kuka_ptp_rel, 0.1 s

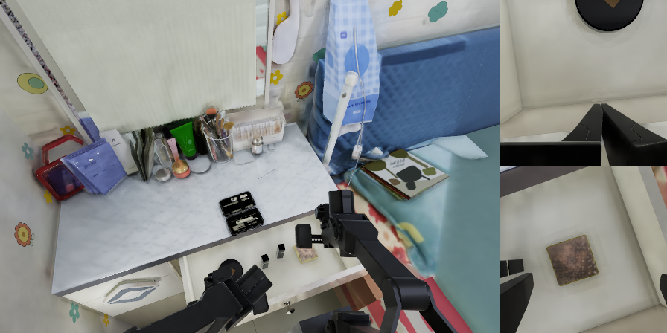R joints -17 74 33 -27 0 -1, 247 -305 17, 35 -10 -93, -27 -96 0, 85. L joints -64 96 45 -33 -12 -61, 153 0 -18, 24 -1 -97, -3 -100 0, 0. Camera 7 -15 747, 60 -16 -79, -26 -97 0

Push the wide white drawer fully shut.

R: GRIP(86.0)
L: PTP_REL {A1 -0.98, A2 -0.34, A3 -0.60, A4 0.09, A5 0.03, A6 -1.04}
